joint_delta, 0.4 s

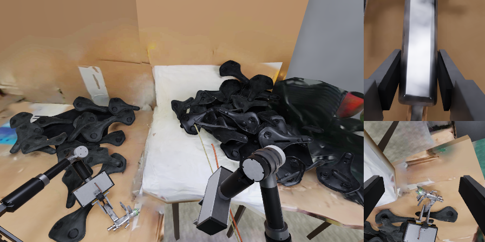R joints 119 -104 -109 -111 17 129 144, 386 -52 292, 11 32 -94, -95 32 0, 56. L joints -116 -71 121 -62 -65 97 116, 507 347 38, -43 -47 -77, -75 66 1, 23. Torso joints 568. Base. Camera 141 1 864, 78 0 -63, 1 -100 0

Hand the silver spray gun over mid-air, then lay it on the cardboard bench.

R500500500500500500500499 L499497499511503496509477 B500500500
